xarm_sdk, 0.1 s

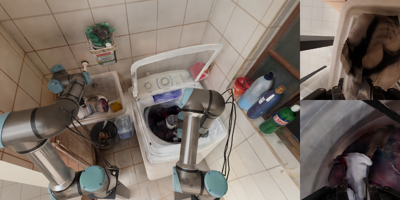R 433 -226 378, -14 -5 -99, 60 79 -12, 30. L 484 517 785, -20 -26 -94, 84 46 -31, 44. Camera -105 14 1737, 56 2 -83, 4 -100 0
right.set_servo_cartesian([432.9, -226.0, 377.6, -173.0, -4.8, 142.2])
right.set_gripper_position(293)
left.set_servo_cartesian([484.4, 516.7, 785.0, -162.1, 7.1, 121.0])
left.set_gripper_position(423)

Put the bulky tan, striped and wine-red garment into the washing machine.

right.set_servo_cartesian([433.8, -226.9, 373.4, -173.0, -4.7, 142.2])
right.set_gripper_position(0)
left.set_servo_cartesian([483.1, 514.9, 778.2, -161.9, 7.2, 121.0])
left.set_gripper_position(427)
